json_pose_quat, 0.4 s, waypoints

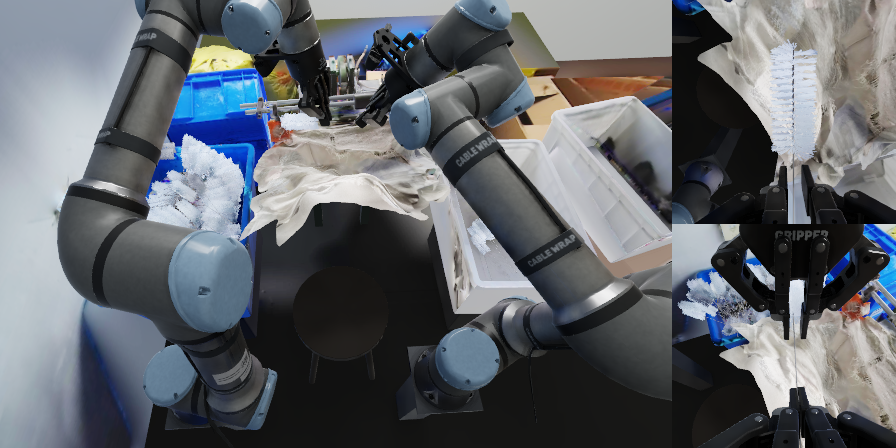R 432 -111 468, 20 54 -82, 94 -34 0, 4. L 462 -33 455, -9 -24 -97, 94 -34 0, 16. Camera -174 -28 994, 55 -2 -83, -5 -100 -1
{"right": {"position": [0.432, -0.111, 0.468], "rotation": [0.171, -0.779, -0.550, -0.247], "gripper": 0.004}, "left": {"position": [0.462, -0.033, 0.455], "rotation": [0.075, 0.812, 0.569, -0.107], "gripper": 0.016}}

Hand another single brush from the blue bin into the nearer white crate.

{"right": {"position": [0.432, -0.110, 0.469], "rotation": [0.171, -0.780, -0.550, -0.247], "gripper": 0.000}, "left": {"position": [0.464, -0.028, 0.476], "gripper": 0.015}}
